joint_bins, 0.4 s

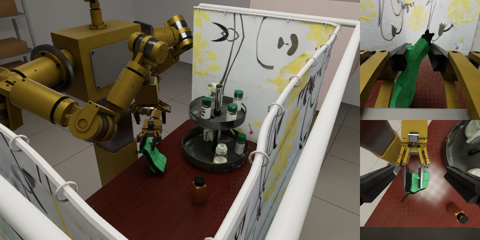R joints -17 92 49 -86 75 120 -35, 227 -19 225, -18 28 -94, 80 60 3, 90. L joints -42 -106 138 -102 37 -18 8, 235 -62 135, 58 -81 11, -81 -58 0, 33. Camera 888 -693 803, -52 68 -52, 79 61 0

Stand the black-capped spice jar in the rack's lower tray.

58 70 203 67 130 105 99 255 128 128 128 128 128 128 128 0
